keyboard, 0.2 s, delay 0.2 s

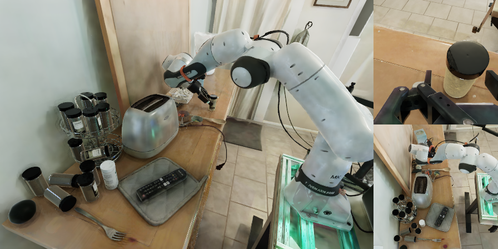R 168 457 965, 78 62 -2, -3 1 -100, 73. Camera 795, 3 54 84, 100 -5 0

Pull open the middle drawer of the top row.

> d9 r21 s7 i1 e1 j5 x8
